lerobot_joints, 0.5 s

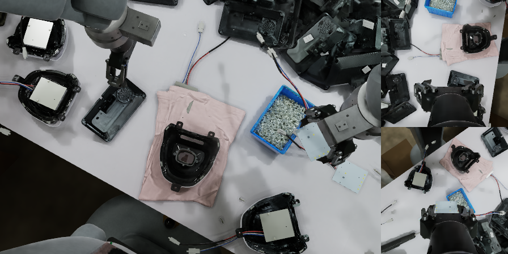R joints 67 73 -133 100 38 23 -41, 424 -193 188, -10 9 -99, 60 80 1, 69. L joints -70 -69 140 -112 -84 20 25, 406 207 162, 5 -5 -100, -99 -13 -5, 101. Camera 192 -46 950, 19 10 -98, 48 -88 0
{"right_j1.pos": 67.3, "right_j2.pos": 72.8, "right_j3.pos": -133.0, "right_j4.pos": 99.9, "right_j5.pos": 38.2, "right_j6.pos": 23.1, "right_j7.pos": -40.9, "right_grip.pos": 68, "left_j1.pos": -70.2, "left_j2.pos": -69.1, "left_j3.pos": 139.6, "left_j4.pos": -111.9, "left_j5.pos": -84.4, "left_j6.pos": 19.8, "left_j7.pos": 24.8, "left_grip.pos": 99}

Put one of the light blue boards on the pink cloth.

{"right_j1.pos": 63.7, "right_j2.pos": 74.1, "right_j3.pos": -124.7, "right_j4.pos": 98.5, "right_j5.pos": 46.2, "right_j6.pos": 11.6, "right_j7.pos": -45.9, "right_grip.pos": 28, "left_j1.pos": -70.2, "left_j2.pos": -69.1, "left_j3.pos": 139.6, "left_j4.pos": -111.9, "left_j5.pos": -84.4, "left_j6.pos": 19.8, "left_j7.pos": 24.8, "left_grip.pos": 100}
